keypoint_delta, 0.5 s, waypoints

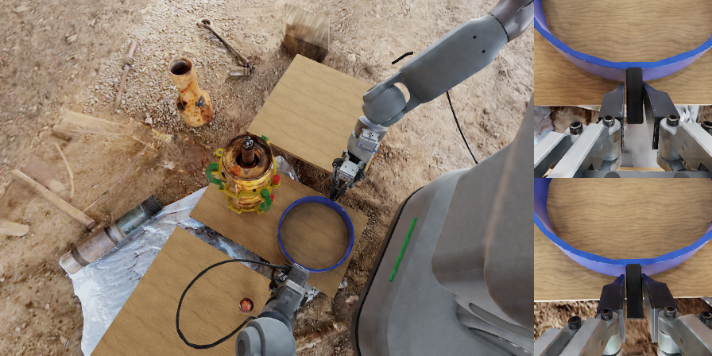R 195 835 273, -28 81 -51, -88 -1 47, 15. L 77 838 64, 27 83 49, 88 1 -48, 15. Camera 917, 0 93 37, 100 0 0

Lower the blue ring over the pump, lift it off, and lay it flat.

R504478507518502492482502512 L498477494518500490480500511
